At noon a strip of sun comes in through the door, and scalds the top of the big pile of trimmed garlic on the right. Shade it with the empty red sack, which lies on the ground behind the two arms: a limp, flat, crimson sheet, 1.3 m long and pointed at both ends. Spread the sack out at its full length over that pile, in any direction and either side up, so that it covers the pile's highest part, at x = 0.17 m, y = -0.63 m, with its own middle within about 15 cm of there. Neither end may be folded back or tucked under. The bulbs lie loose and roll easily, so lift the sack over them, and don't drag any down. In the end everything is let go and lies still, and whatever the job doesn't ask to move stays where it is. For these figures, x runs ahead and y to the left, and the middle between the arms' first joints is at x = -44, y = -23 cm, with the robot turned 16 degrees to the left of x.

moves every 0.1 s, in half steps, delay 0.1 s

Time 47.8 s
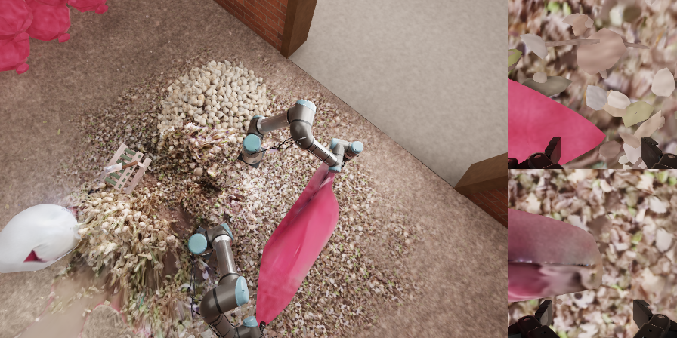C576 R661962381500600500544500590088 L510976099500600500455500411087

hold
hold
L498500501500500500460
L498502501500500500460
L498504501500500500460
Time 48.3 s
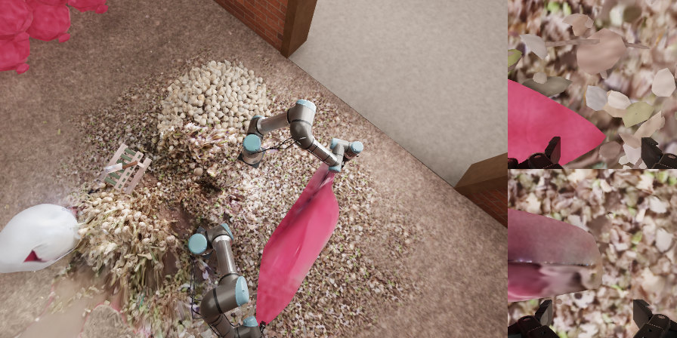C576 R661962381500600500544500590088 L511976099500600500455500411087

L498506501
L498508501500500500460
L498510501501500502469
L498512501501500502481
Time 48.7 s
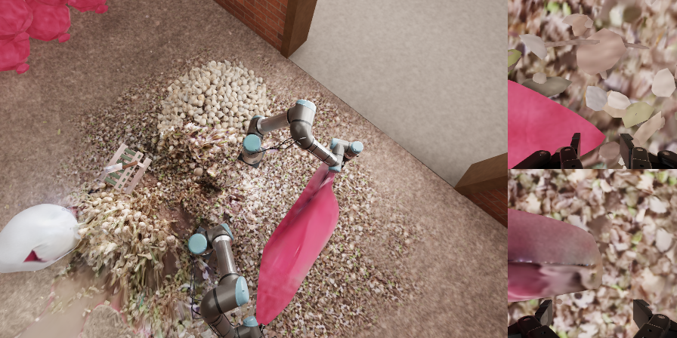C576 R661962381500600500544500590088 L511977099500600500455500411047

L498512501501500502481
L500510500500500500494
L500510500
L500510500
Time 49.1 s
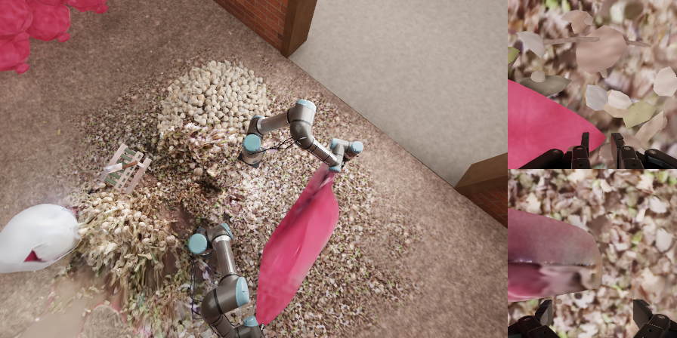C576 R661962381500600500544500590088 L510978099500600500455500411028

L500510500
L501510502
L499510503
L499510503
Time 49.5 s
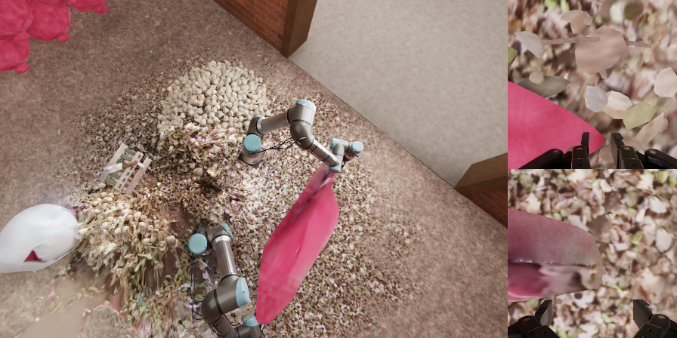C576 R661962381500600500544500590088 L510979099500600500455500411028

L499510503
L499510503
L499510503
L501512502
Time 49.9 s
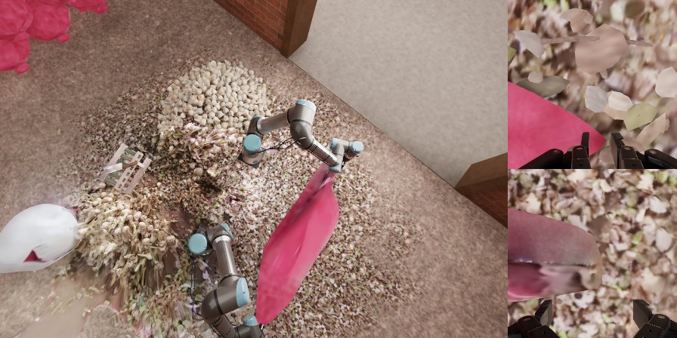C576 R661962381500600500544500590088 L510980099500600500455500411028

L500512500
L500512500
L500510500
L500510500
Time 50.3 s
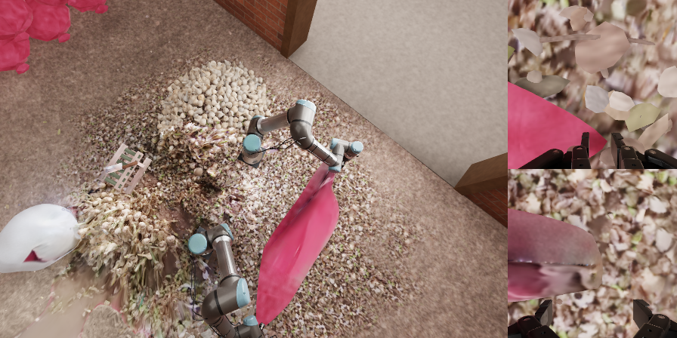C576 R661962381500600500544500590088 L510981099500600500455500411028

L500508500
L500508500
L500510500
L500510500
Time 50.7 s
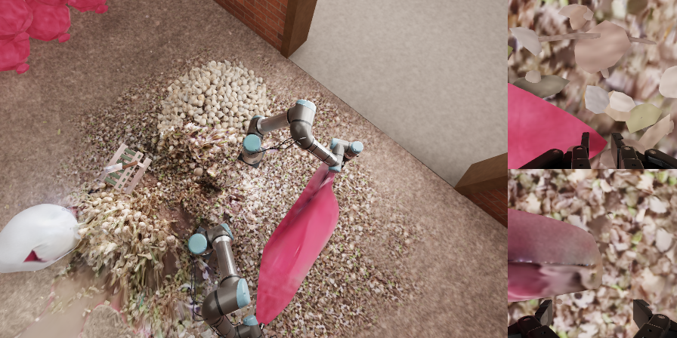C576 R661962381500600500544500590088 L510982099500600500455500411028

L500510500
L500510500
L500510500
L500508500
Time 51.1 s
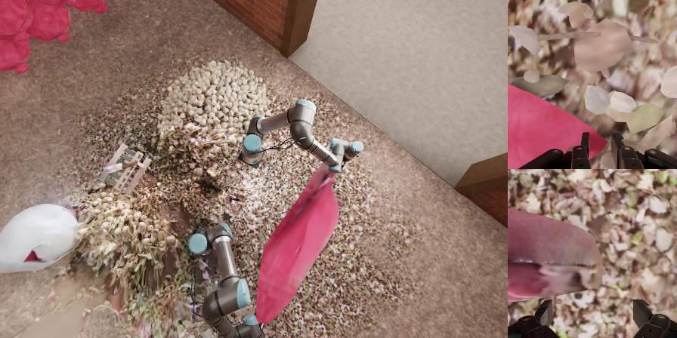C576 R661962381500600500544500590088 L510983099500600500455500411028

L500510500
L500500500
hold
hold
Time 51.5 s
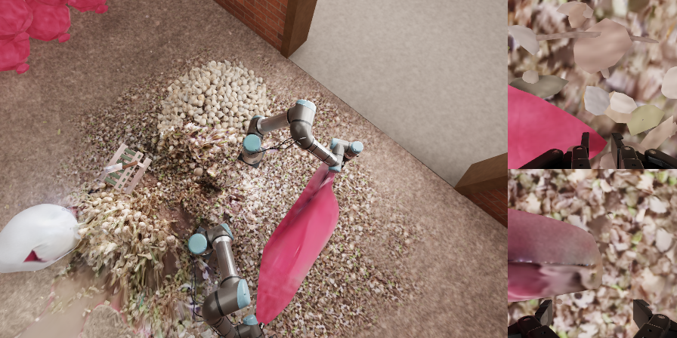C576 R661962381500600500544500590088 L510983099500600500455499411028

L500496500
L500496500
L500496500
L500496500
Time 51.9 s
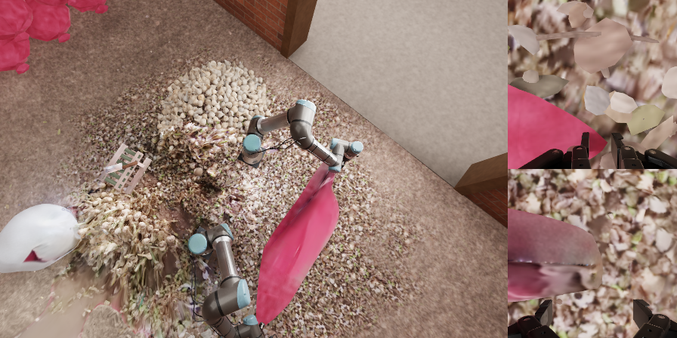C576 R661962381500600500544500590088 L510983099500600500455500411028

L500498500
L500500500
L500504500
L500506500
L500506500
L500506500
L498506501
L498506501
L498504501
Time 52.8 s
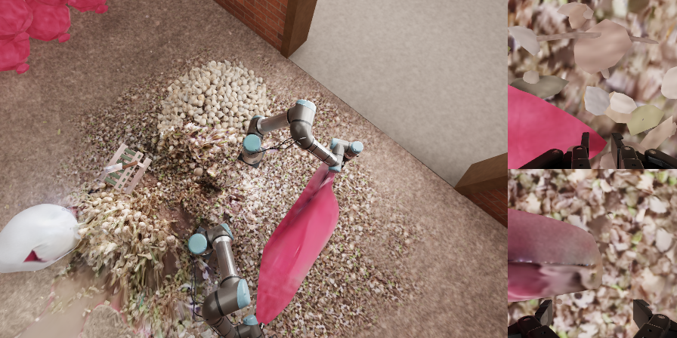C576 R661962381500600500544500590088 L510983099500600500455500411028

hold
hold
hold
L498502501500500500472
L498504501500500500472
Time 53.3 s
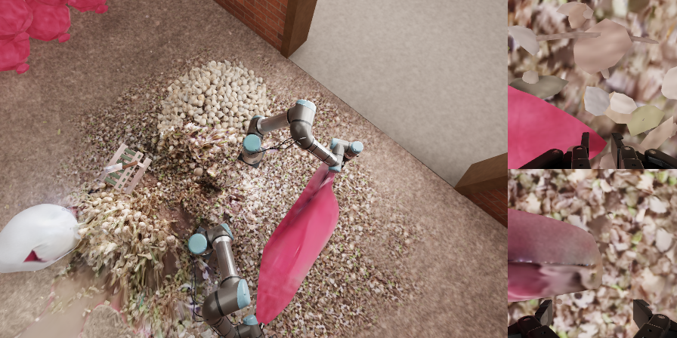C576 R661962381500600500544500590088 L510984099500600500455500411028

L498504501500500500472
hold
L498498505501500502483
L498498505501500502483
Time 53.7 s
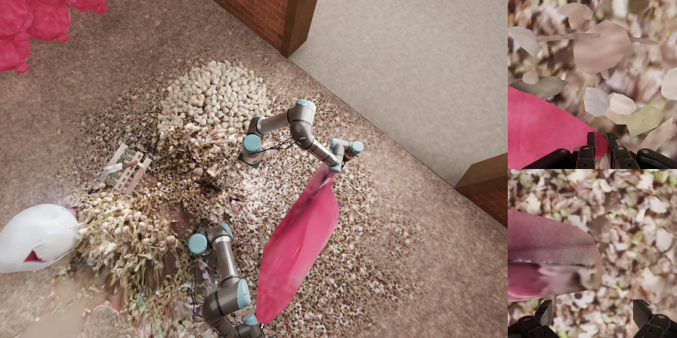C576 R661962381500600500544500590088 L511983099500600499455500411016

L498498505501500502483
L498498505
L498498505
L498498505
L500498504
L502468508497500502490
L504438511493500504490
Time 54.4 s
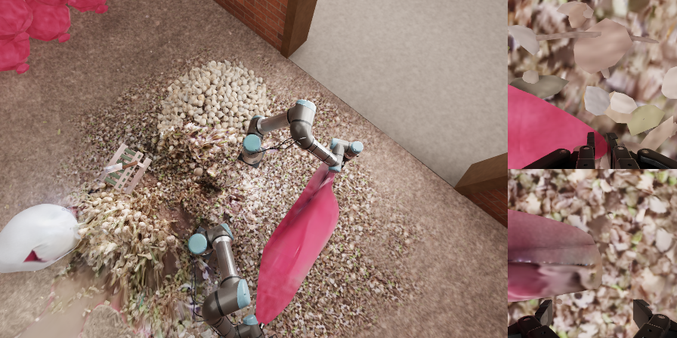C576 R661962381500600500544500590088 L510983099500600500455499411016

L505408513488500507490
L508388514485500506490
L509378516484500509490
L509374516483500510490
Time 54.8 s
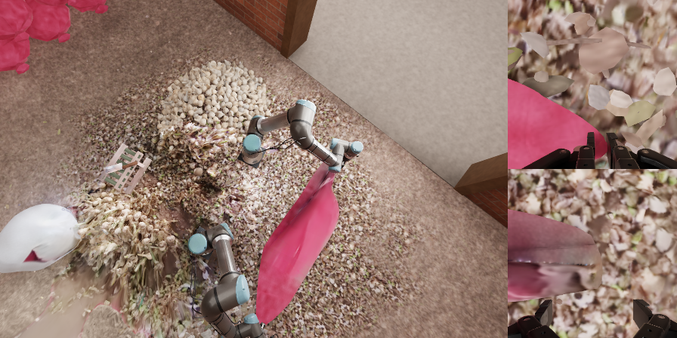C576 R661962381500600500544500590088 L511975100498600496455495411016

L508402514488500507490
L503432510491500505490
L502460508495500503490
L500478504
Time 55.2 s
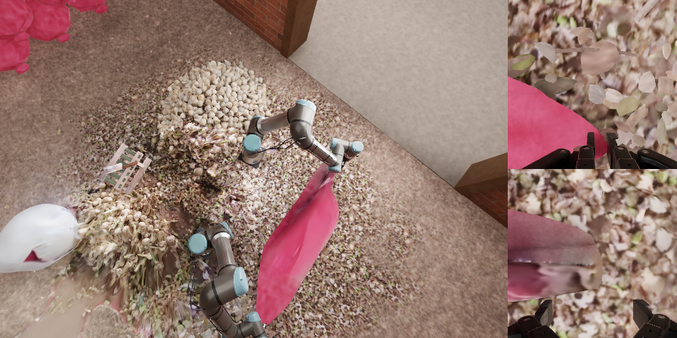C576 R661962381500600500544500590088 L512962102495599490455488411016

L501486502
L501492502
L501494502
hold
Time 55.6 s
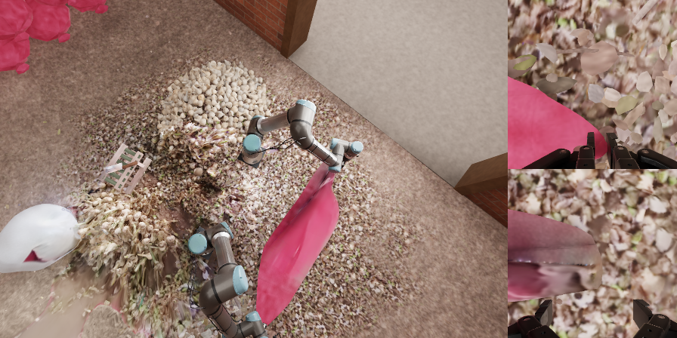C576 R661962381500600500544500590088 L512961102494599489455488412016

hold
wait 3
R492524507493502504500
R480572522476502514500
R466618537457504522500
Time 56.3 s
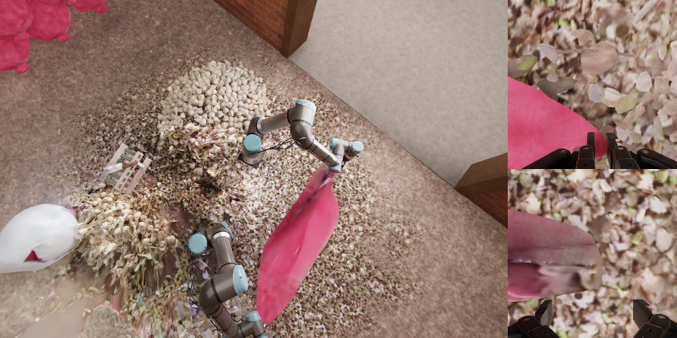C576 R661963381499600499544501590088 L512960102494599489455487412016

R463626541453504522500
R472600532461502517500
R482564521474502510500
R490534510485500506500
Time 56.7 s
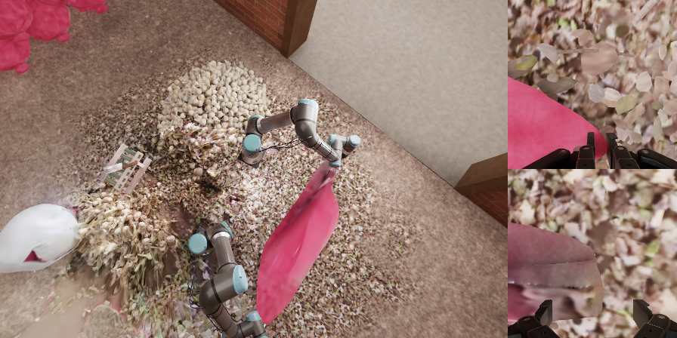C576 R657976386491598483544520588088 L512961102494599489455488412016

R494516506492500502500
R497508504
R499504503
hold
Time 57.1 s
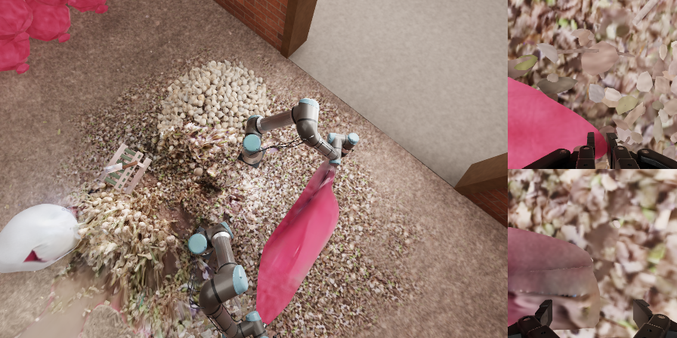C576 R656979386489597478544524586088 L512961102494599489455488412016

hold
hold
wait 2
R499500498501500502460
R502502499500500500460
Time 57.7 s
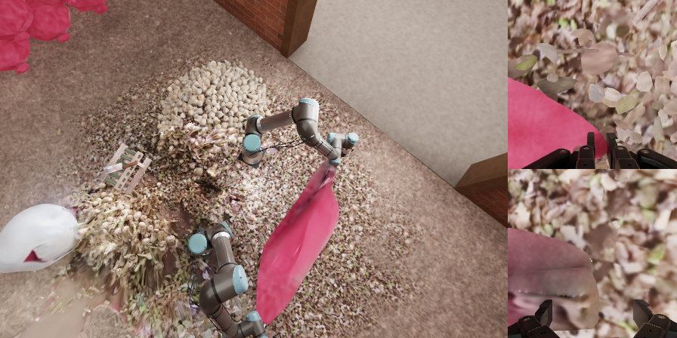C576 R656979387489597478544525586088 L512961102494599489455488412016

R502504499500500500460
R502506499
R502508499500500500460
R502508499500500500464
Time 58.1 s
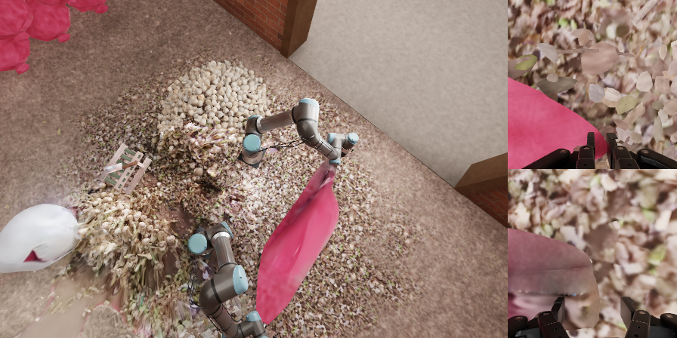C576 R656980387489597478544525586049 L512961102494599489455488412016

R502508499500500500479
R502508499500500500481
R502508499500500500484
R502508499500500500494
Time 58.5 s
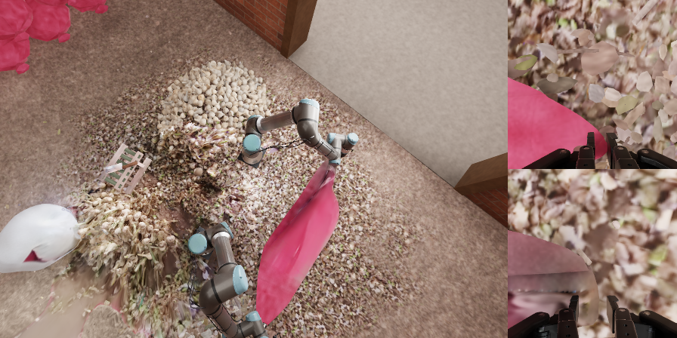C576 R656981387489597478544525586031 L512961102494599489455488412016

R502508499
R502508499
R502508499
R502508499
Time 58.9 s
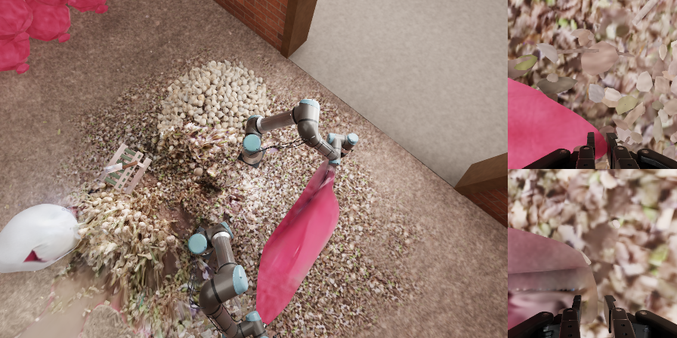C576 R656982387489597478544525586028 L512961102494599489455488412016

R500500500
R500500500
hold
hold
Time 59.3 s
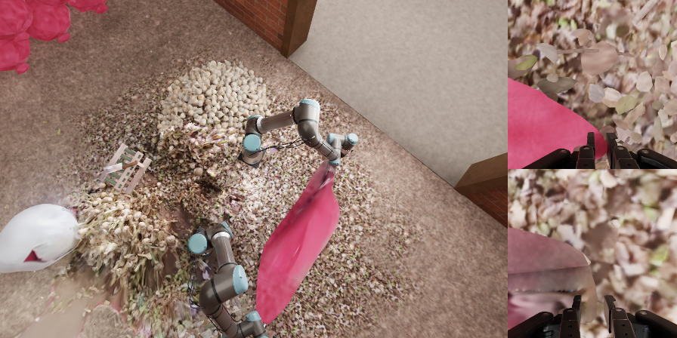C576 R656982387488597478544525586028 L512961102494599489455488412016

R500500500
R500502500
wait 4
R500502500500500500472
R500504500500500500472
R500502500500500500472
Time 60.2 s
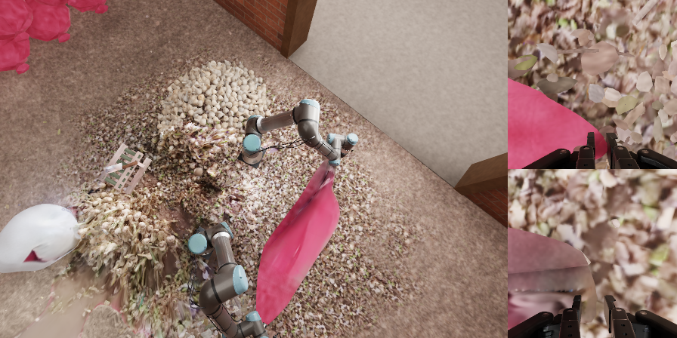C576 R656982387489597478544525586028 L512961102494599489455488412016

hold
R500502500500500500480
R500500500500500500492
R500500500500500500492
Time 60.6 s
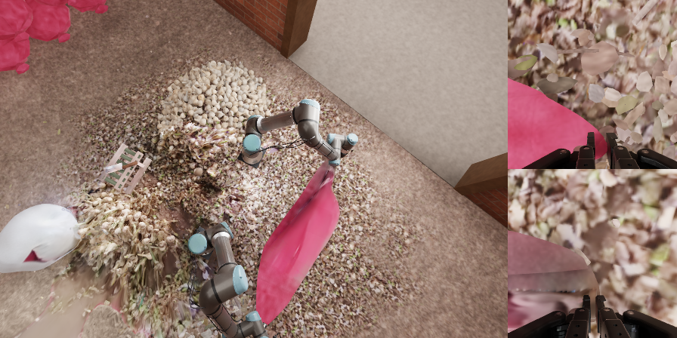C576 R656983387489597478544525586009 L512961102494599489455488412016

R500500500500500500492
hold
hold
hold
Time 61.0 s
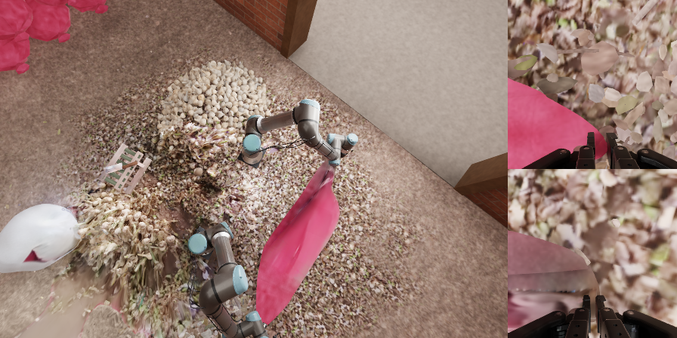C576 R656983387489597478544525586009 L512961102494599489455488412016

hold
hold
hold
R497452495511500496492 L504462507494500501490
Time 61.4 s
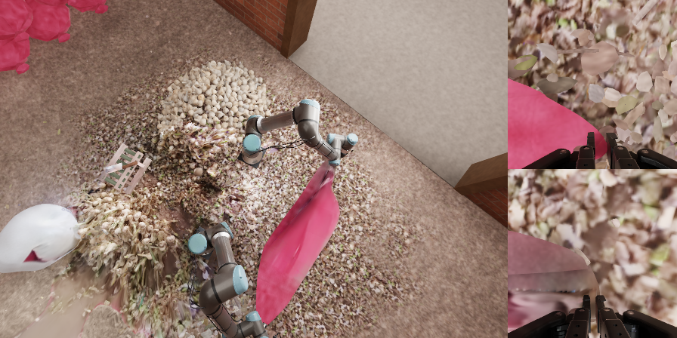C576 R656983387489597478544525586009 L512961102494599489455488412016

R493402488520500491492 L508424514490500503490
R489354481529500486492 L512390521485500506490
R489320476535500481492 L513368527484500509490
R492354482528500484492 L510394522488500507490
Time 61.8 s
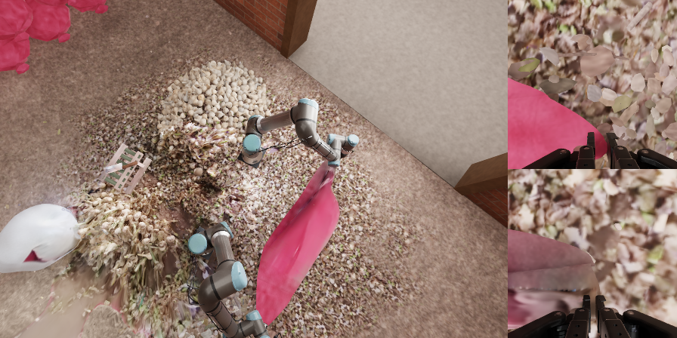C576 R655974385491598485544518588009 L513953103493599485455484412016

R489346481530500483492 L508388523486500508490
R489340481531500482492 L509384525486500508490
R489322476535500481492 L510370526484500509490
R492356482528500484492 L510396522488500507490
